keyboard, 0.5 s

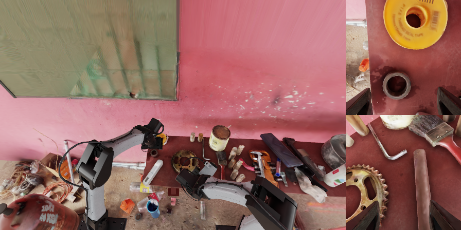R 151 800 347, 33 62 71, 80 22 -56, 55. L -118 797 507, 8 94 33, 100 -6 -5, 71. Camera 870, -1 72 69, 100 1 0

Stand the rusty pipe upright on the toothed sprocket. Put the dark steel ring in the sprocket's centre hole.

R> d6 f38 s7 k6 l7 x1 L> a8 f41 s5 k6 q1 j3 x1
